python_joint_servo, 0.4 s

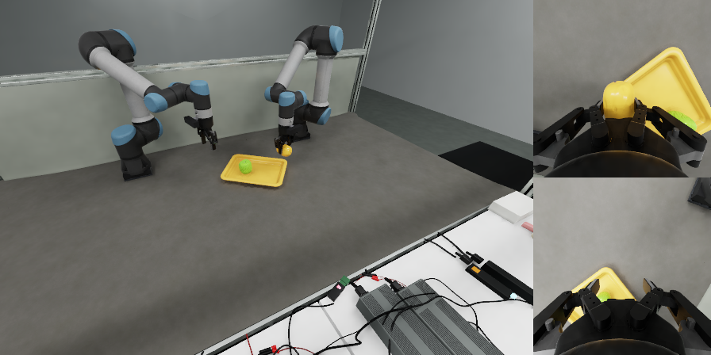R joints -140 -94 119 -115 -90 113, 239 -151 201, 0 -1 -100, -96 -29 1, 85. L joints -240 -90 129 -129 -90 -76, 319 238 125, 0 1 -100, 27 -96 -1, 51. Camera 1279 -327 760, -72 34 -60, 43 90 0
right.servo_j([-2.445, -1.646, 2.085, -2.004, -1.576, 1.968])
right.gripper.move(0.085)
left.servo_j([-4.192, -1.565, 2.247, -2.252, -1.565, -1.329])
left.gripper.move(0.051)

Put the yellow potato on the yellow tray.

left.servo_j([-4.289, -1.339, 2.050, -2.278, -1.565, -1.451])
left.gripper.move(0.011)
